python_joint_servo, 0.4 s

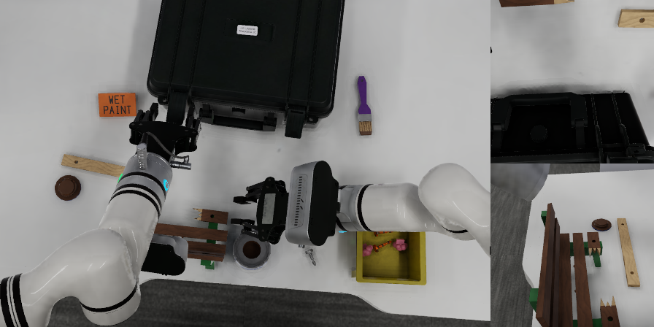R joints 45 100 -161 -51 -31 -32 71, 298 20 82, 2 73 -68, 100 -2 1, 27. L joints -25 -108 145 98 17 -69 103, 411 132 147, 74 -3 -67, 3 100 0, 47. Camera 156 3 975, 23 2 -97, 10 -99 0
right.servo_j([0.794, 1.754, -2.814, -0.896, -0.536, -0.559, 1.232])
right.gripper.move(0.027)
left.servo_j([-0.444, -1.877, 2.533, 1.716, 0.302, -1.207, 1.799])
left.gripper.move(0.047)

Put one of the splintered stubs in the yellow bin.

right.servo_j([0.843, 1.902, -2.767, -0.804, -0.637, -0.528, 1.314])
right.gripper.move(0.026)
left.gripper.move(0.048)
